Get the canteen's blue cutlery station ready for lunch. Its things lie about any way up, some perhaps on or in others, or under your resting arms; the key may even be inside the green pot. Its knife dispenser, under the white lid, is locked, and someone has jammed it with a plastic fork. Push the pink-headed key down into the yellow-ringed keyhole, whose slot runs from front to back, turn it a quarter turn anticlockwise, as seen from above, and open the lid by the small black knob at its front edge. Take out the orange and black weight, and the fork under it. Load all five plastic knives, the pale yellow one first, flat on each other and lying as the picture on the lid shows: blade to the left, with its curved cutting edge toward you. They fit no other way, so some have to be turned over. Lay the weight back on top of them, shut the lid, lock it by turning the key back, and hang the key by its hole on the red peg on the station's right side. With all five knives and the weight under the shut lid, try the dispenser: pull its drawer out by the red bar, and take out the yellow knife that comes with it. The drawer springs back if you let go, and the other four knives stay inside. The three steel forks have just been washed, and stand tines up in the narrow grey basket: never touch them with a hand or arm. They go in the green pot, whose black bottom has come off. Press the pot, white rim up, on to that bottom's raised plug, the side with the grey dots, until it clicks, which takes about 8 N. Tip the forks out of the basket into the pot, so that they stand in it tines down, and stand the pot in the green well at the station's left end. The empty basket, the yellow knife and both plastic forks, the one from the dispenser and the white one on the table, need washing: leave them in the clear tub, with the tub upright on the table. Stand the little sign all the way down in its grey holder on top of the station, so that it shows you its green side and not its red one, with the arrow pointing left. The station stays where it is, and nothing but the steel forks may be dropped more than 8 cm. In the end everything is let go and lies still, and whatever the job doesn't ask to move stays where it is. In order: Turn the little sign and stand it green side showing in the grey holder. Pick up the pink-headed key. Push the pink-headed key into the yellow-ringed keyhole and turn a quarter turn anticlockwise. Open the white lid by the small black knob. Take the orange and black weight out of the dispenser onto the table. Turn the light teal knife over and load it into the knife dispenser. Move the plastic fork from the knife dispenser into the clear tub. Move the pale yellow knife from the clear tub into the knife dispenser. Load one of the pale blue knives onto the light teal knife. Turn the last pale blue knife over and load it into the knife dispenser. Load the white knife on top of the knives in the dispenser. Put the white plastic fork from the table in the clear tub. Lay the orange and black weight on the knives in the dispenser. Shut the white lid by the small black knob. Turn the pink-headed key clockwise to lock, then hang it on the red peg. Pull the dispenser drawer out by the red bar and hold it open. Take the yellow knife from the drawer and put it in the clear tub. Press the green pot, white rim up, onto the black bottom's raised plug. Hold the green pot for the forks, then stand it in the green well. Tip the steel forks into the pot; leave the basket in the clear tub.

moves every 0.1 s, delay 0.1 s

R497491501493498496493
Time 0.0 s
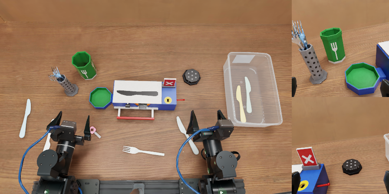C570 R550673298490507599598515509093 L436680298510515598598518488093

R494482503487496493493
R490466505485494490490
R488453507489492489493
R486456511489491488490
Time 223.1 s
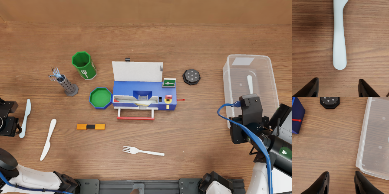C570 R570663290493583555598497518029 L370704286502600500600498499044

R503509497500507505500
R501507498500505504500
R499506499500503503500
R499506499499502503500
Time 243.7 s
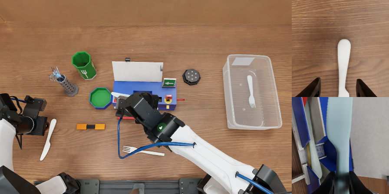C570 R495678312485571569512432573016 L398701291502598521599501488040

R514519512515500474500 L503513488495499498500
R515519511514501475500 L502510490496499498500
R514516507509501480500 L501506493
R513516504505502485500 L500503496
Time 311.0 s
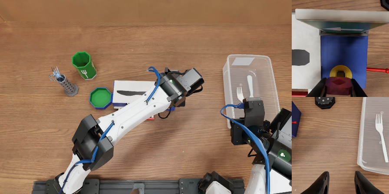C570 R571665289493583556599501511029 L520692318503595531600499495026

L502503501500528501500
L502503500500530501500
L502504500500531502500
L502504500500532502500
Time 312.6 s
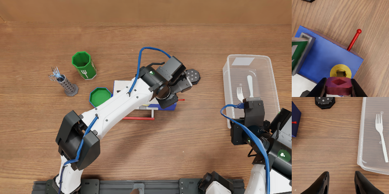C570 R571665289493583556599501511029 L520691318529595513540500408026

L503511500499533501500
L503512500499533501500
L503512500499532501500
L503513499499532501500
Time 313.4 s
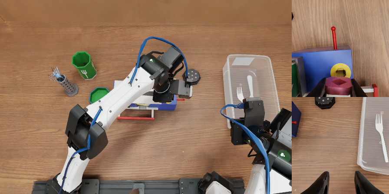C570 R571665289493583556599501511029 L520690317531595497486501401026

L502511500498496500500
L501511500497491501500
L501510499497487501500
L501508499498490501500
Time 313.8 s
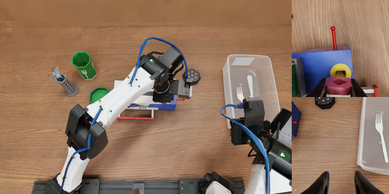C570 R571665289493583556599501511029 L520691317531595497489500401026

L501505499499494500500
L501503498
L501501498
L501501498
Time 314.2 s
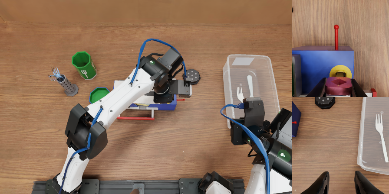C570 R571665289493583556599501511029 L520692318531595497496499400026

L501501498
L501501498
hold
hold
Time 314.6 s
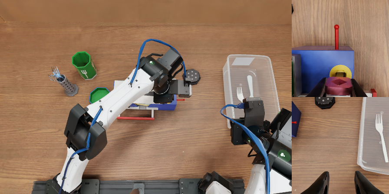C570 R571665289493583556599501511029 L520692318531595498496499400026

hold
L500501500
L500493500501500499500
L501485500503500498500
L501478500504500496500
L501472501505500495500
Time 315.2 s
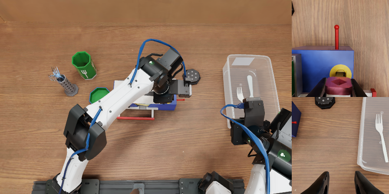C570 R571665289493583556599501511029 L520691317532595499496500400026

L501478501504500496500
L501487501502500497500
L502495500
L502499500
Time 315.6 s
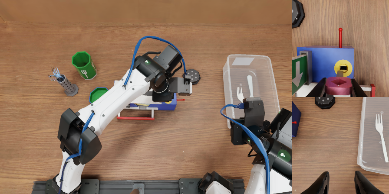C570 R571665289493583556599501511029 L520685318534594503497505400026

L502499499
L503499499
L503499499
L502499499
L502499499
L502499499
L502499499
hold
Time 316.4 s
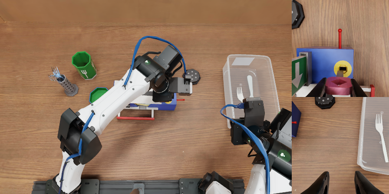C570 R571665289493583556599501511029 L520685318535594503496504400026

hold
hold
L507493504
L513486507502500500500
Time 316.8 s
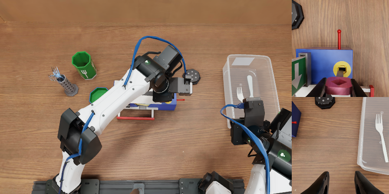C570 R571665289493583556599501511029 L520685317535594502496504400026

L528490514505500499500
L537507516505500501500
L536522514503499504500
L534533511505498504500
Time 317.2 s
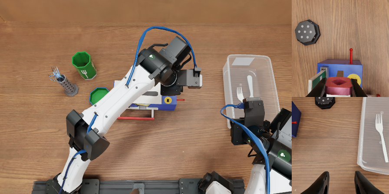C570 R571665289493583556599501511029 L530676322540591509496511401026

L534535511509497503500
L531532508509497503500
L522546498508497505500
L516556495508497506500
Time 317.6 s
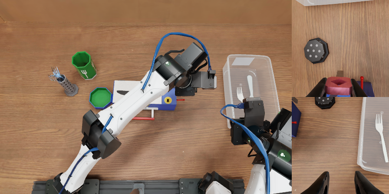C570 R571665289493583556599501511029 L543680325545587519497523403026

L506557490506496508500
L499527493506497505500
L494509495506497502500
L489502495506497501500
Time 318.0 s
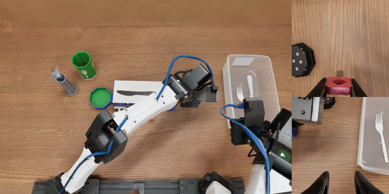C570 R571665289493583556599501511029 L547698322541588523497527404026

L489502494506497501500
L490505493505498502500
L492507493504498502500
L490505496503498502500
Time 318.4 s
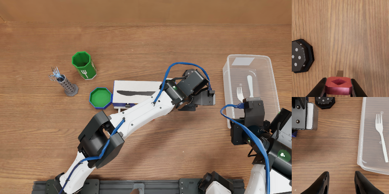C570 R571665289493583556599501511029 L545700321541587528498531405026

L489501498502498502500
L488497500502499502500
L488496502503499501500
L489497502503499501500
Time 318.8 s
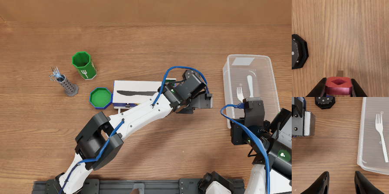C570 R571665289493583556599501511029 L543702319541587528498531405026

L491498502
L493498503
L494498504
L494498504
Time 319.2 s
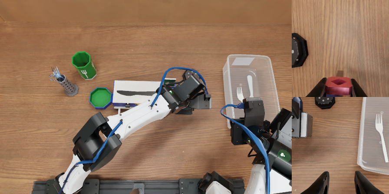C570 R571665289493583556599501511029 L542701318541587528498532405026

L494498504
L494497504
L496498504
L497499503
L498500502
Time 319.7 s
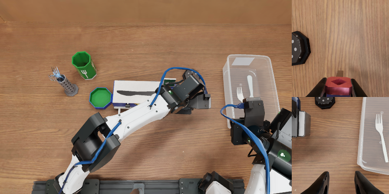C570 R571665289493583556599501511030 L541701319540587530499533406026

hold
hold
hold
hold
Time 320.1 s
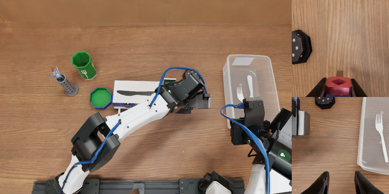C570 R571665289493583556599501511030 L541701319539587531499534406026

L497500498500500497500
L494500498501500495500
L491500497500500495500
L491500497499500497500
L493501496
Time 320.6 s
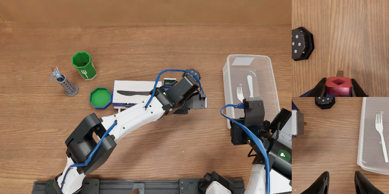C570 R571665289493583556599501511030 L538701320542584533501536407026

L493502496
L494501498
L494501498
L491502498
